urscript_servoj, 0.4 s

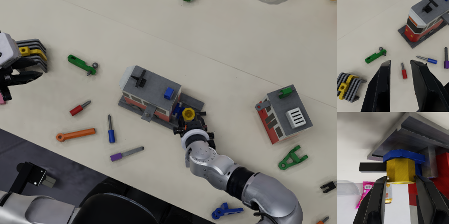R joints -86 -44 105 -13 -72 4 38, 325 -2 49, 62 37 -69, -50 87 2, 31. L joints 42 93 75 2 -49 50 -75, 242 309 255, 58 -45 -68, -62 -79 0, 22. Camera 105 -42 946, 23 10 -97, 40 -92 0
servoj([-1.4954, -0.7732, 1.8365, -0.2235, -1.2647, 0.0667, 0.6606]) # right
rq_move(160) # right
servoj([0.7279, 1.6173, 1.3127, 0.0341, -0.8531, 0.8805, -1.3098]) # left
rq_move(187) # left

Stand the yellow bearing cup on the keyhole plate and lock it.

servoj([-1.5562, -0.8460, 1.9046, -0.1068, -1.4255, -0.0409, 0.2427]) # right
rq_move(254) # right
rq_move(184) # left
